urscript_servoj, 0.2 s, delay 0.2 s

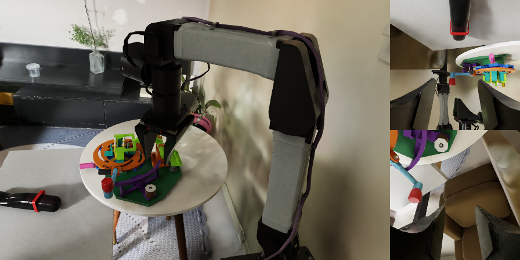R joints 44 99 94 -86 3 80, 199 -81 179, 2 -4 -100, -58 -81 2, 41. L joints 15 116 91 -82 23 -52, 312 299 114, -15 -45 -88, 95 -32 0, 60. Camera -269 -20 560, 80 -24 -55, -21 -97 11
servoj([0.7667, 1.7319, 1.6388, -1.4940, 0.0471, 1.3877]) # right
rq_move(134) # right
servoj([0.2697, 2.0208, 1.5921, -1.4399, 0.4062, -0.9113]) # left
rq_move(80) # left

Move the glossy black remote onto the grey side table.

servoj([0.6187, 1.5747, 1.4668, -1.4279, 0.0459, 1.2108]) # right
rq_move(131) # right
rq_move(78) # left
